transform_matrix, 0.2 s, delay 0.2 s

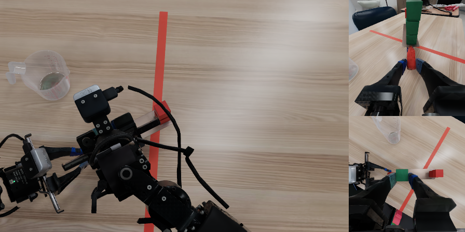R 270 72 180, 51 32 -80, 53 -85 0, 24. L 241 129 66, 50 -82 -28, -86 -51 -3, 19. Camera 56 -65 908, 32 2 -95, 7 -100 0
right matrix: 0.679 0.529 0.510 0.270 0.425 -0.849 0.315 0.072 0.599 0.003 -0.801 0.180; gripper: 0.024
left matrix: 0.118 -0.857 0.502 0.241 -0.255 -0.515 -0.819 0.129 0.960 -0.031 -0.279 0.066; gripper: 0.019

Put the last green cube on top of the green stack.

right matrix: 0.680 0.528 0.508 0.268 0.426 -0.849 0.313 0.072 0.597 0.003 -0.802 0.170; gripper: 0.000
left matrix: 0.118 -0.856 0.502 0.241 -0.256 -0.515 -0.818 0.129 0.959 -0.032 -0.280 0.066; gripper: 0.000
